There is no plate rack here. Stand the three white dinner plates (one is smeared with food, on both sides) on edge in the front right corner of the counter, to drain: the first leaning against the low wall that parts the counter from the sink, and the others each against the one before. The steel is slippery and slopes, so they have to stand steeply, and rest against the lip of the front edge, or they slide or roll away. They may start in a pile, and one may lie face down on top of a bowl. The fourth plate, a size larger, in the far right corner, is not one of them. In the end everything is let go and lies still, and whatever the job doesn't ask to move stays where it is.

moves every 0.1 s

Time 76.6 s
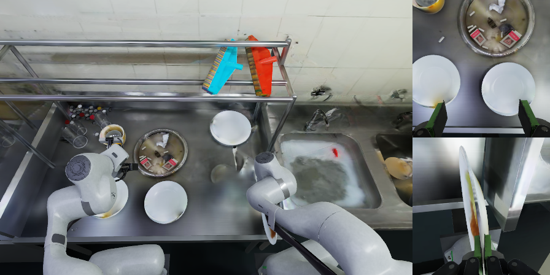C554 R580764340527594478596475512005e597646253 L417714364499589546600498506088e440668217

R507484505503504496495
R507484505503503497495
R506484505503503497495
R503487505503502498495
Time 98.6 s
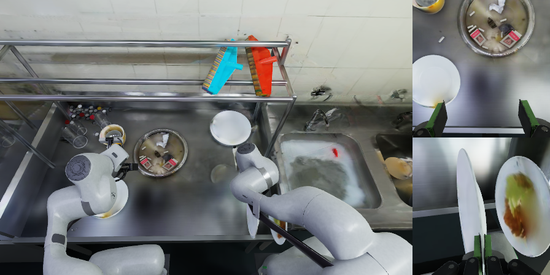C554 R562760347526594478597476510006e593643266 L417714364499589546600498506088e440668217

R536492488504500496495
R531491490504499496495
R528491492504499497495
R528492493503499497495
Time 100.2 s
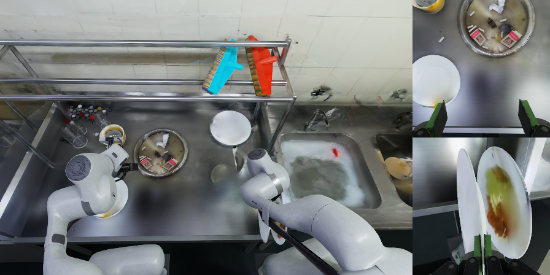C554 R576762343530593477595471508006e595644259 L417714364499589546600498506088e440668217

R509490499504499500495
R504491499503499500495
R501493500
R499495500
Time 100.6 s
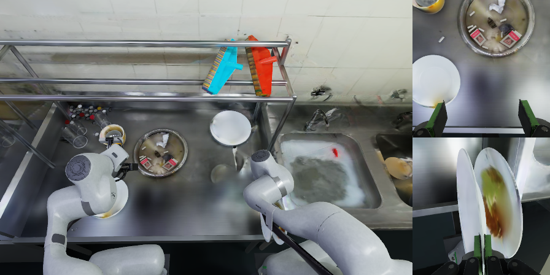C554 R578760342530594481595471508006e597646253 L417714364499589546600498506088e440668217

R499498501
R498500501
R499501501
R499502501
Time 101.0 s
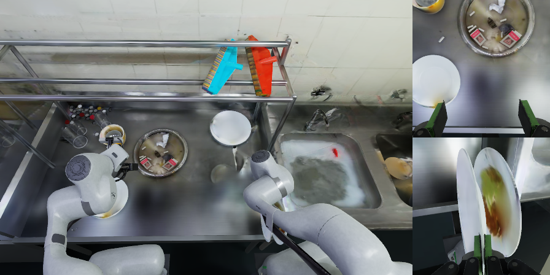C554 R578760342530594482595471509006e597647252 L417714364499589546600498506088e440668217

R499502502
R499502502
R499502502
R499502502
R499501502
R498501502
R498499503
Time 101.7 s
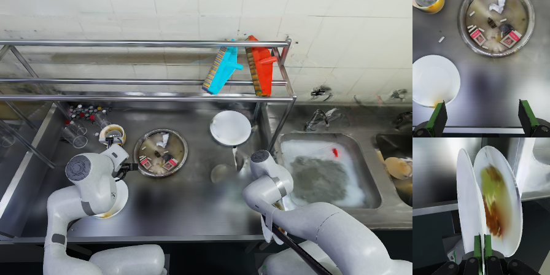C554 R578760341530593480595471509006e597646253 L417714364499589546600498506088e440668217

R498499503
R498499503
R499499501
hold
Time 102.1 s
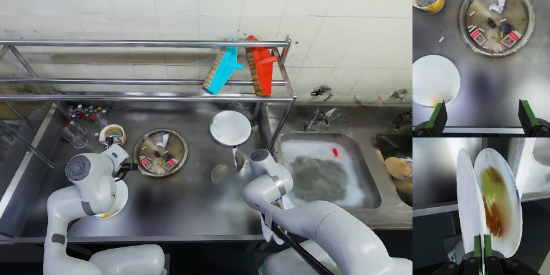C554 R578760342530593480595471509006e596646254 L417714364499589546600498506088e440668217

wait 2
R507504498
R514508497501499500495
R515509497
R518512497501498500495
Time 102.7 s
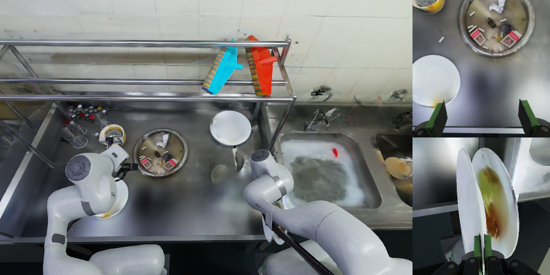C554 R580761342531593480595470509006e596646254 L417714364499589546600498506088e440668217

R518513497501497501495
R517512497501496501495
R515511497501497502495
R512510496501497502495
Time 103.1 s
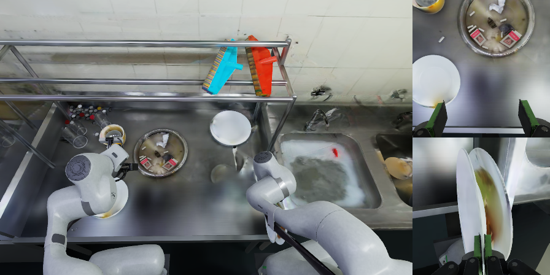C554 R583763342532593480595469510006e596646254 L417714364499589546600498506088e440668217

R511510496502497502495
R510510496502497502495
R509510496502498502495
R508510495502498502495
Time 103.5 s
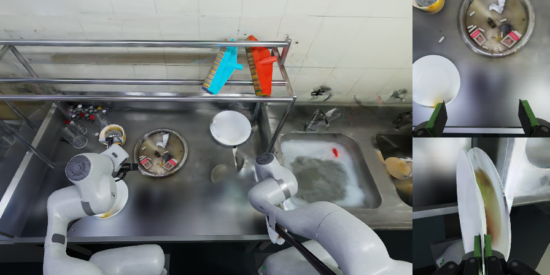C554 R585765342532593480595469511006e596646254 L417714364499589546600498506088e440668217

R507508496502498502495
R505506496502498501495
R504505497502498501495
R504504498502498501495
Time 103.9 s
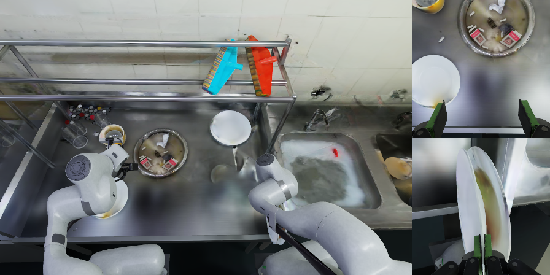C554 R586766341532593480595469511006e596646254 L417714364499589546600498506088e440668217

R504504498502498502495
R504503498502498502495
R503503497
R503501497
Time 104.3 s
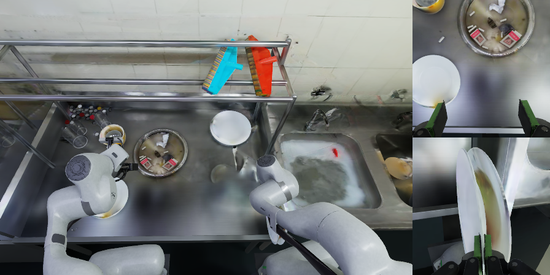C554 R587767341532593481595470512006e596646254 L417714364499589546600498506088e440668217

R501499498
R501497499
R500497500
hold
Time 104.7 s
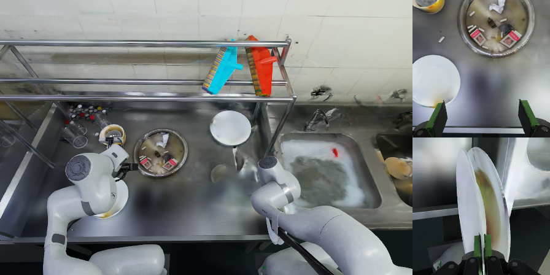C554 R587767341531594483595471512006e597647251 L417714364499589546600498506088e440668217

hold
hold
hold
hold
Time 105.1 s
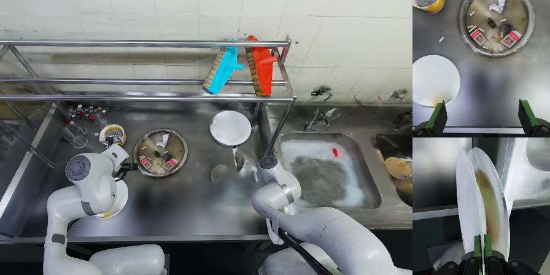C554 R587767341531594483595471512006e597647251 L417714364499589546600498506088e440668217

R500501500499500499514 L500508510500500501500
R500500500499500499505 L500516521499500502500
R500500500499500499510 L499525530499500503493
L499532536497501505493
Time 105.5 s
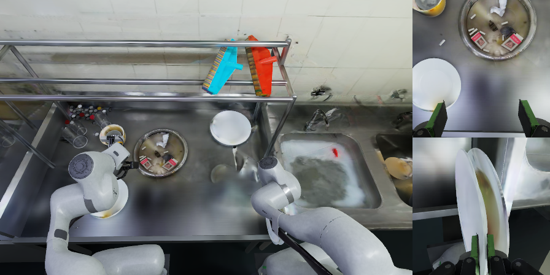C554 R587767341531594483595471512012e597647251 L417715367498588547600499506088e440666219

R499499499 L498536537496501506490
R499497499 L497536537496500507500
R498493500 L494536535496500509493
R497489502 L492535533496499510500
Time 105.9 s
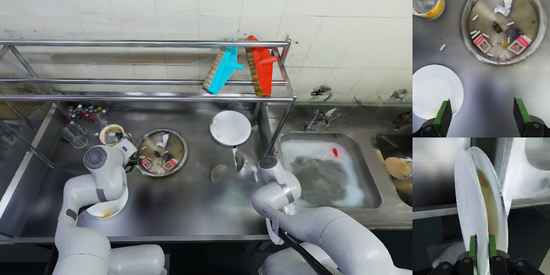C554 R587766340531593483595471512015e597647251 L417725377495589545600504504077e439656231

R495484503 L489535530496498511493
R493480504 L487535528496497511500
R491474504 L485537526496497512492
R488469504 L484538524496497513495
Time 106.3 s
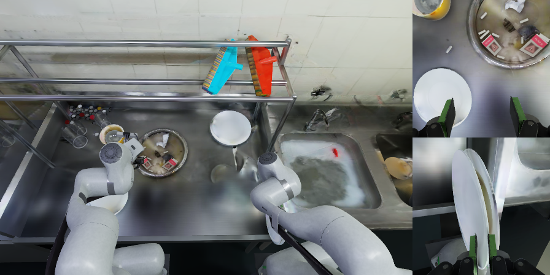C554 R588762342533593482594469512015e597647250 L414736384486590541599513505070e441648245

R486463504 L485540520495497513492
R484459504 L485541517495497514500
R493464503502503504500 L486541513496497514492
R503471502503505505500 L486542510496497514495
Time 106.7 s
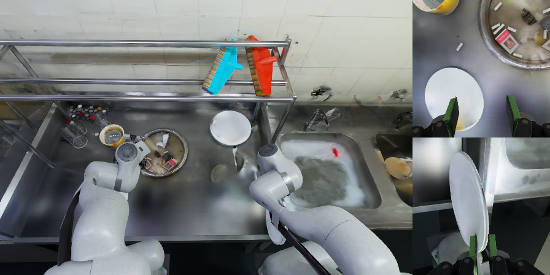C554 R588750345534592483594467511015e597649248 L410749388471589535595529506060e445644261

R517481501504508505500 L487542506496497514492
R529487500505510506500 L488542502496497514500
R537490501506511505500 L490541499497497514492
R542491502507511504500 L491541496497497513500
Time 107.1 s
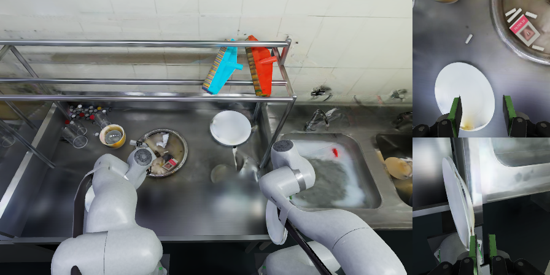C554 R596745346529594483596471500015e597651243 L406762387456585530589545506051e448643274

R542491503508511504500 L493541493498497513492
R541492504508511504500 L494540491497498512500
R540492506509510504500e500508485 L494540488497497513494
R540492508509510503500e500507488 L494539487497497513500
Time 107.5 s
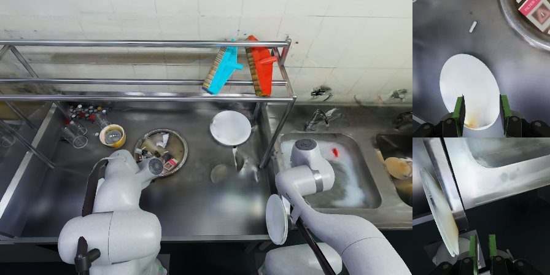C554 R610743346524596485596474487015e596653239 L404774382443578525582557507044e447643284

R540492509509510503500 L496539486497497513494
R539492509509510503500 L497539486497497512500
R540491509509510503500 L499540485497497511494
R541491510509510503500 L500542484497497511500
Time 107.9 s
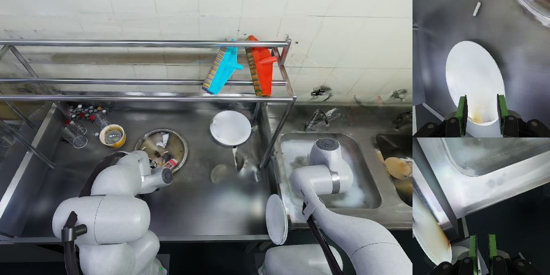C554 R621741348521597489594477476015e595653238 L402782377432570521573568507039e440643293

R541491510509510502500 L502543483497498510494
R542491510508510502500 L504544482497498510500
R529495509506507501500 L506534488499499506500
R527496510505506501500 L507532489499499506500
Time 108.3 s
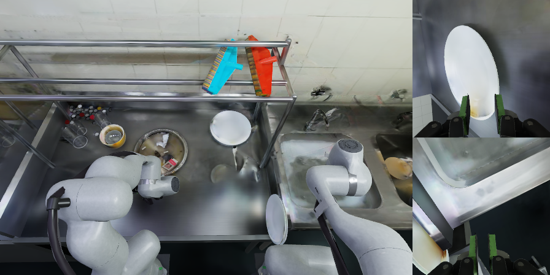C554 R634738348517598495591482464015e594654237 L402794370423562516563577506033e425649309

R525497511504506501500 L504528490499499507500
R526498512504506501500 L502524490499499508500
R521499511503504501500 L503520493500500505500
R519500511502504500500 L504519494500500504494
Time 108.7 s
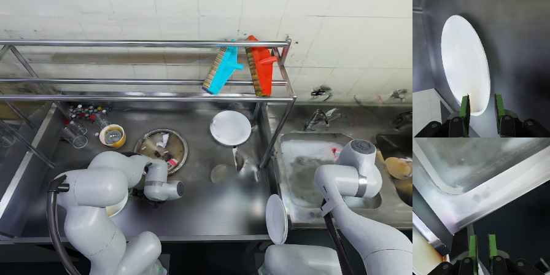C554 R639736349516599498590485458015e594654237 L403799367419557513558581505033e419655318

R517501511501503500500 L502516495501501504494
R516501511501503500500 L501513495501501504495
R516501510501503500500 L502512495501501504500
R515501510501503500500 L502512495501501504500
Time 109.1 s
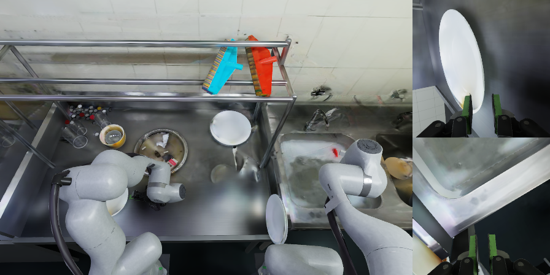C554 R643736350515599499588486455015e594653239 L403803365417554512555583505028e417659324

R514501510 L502511496501501504500
R514501510502502500500 L502511496501501503500
R513502510 L502511497501501503500
R510502509 L502508498
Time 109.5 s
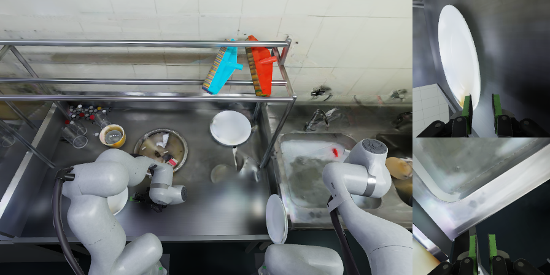C554 R646735350514599500587487453015e594652240 L403805363415552511553585504028e416662327

R507503508 L501506500
R505503509 L501504500
R504503509 L501503501
R504503509 L501502501
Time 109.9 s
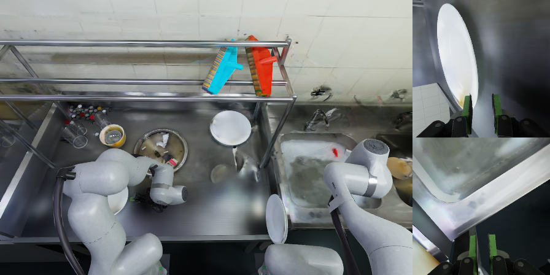C554 R647735351514599500587488452015e594652240 L403806363415551511552585504028e416663329

R504503508 L501502501
R503503507 L501502500
R502502505 L501502499
R501501503 L500501498
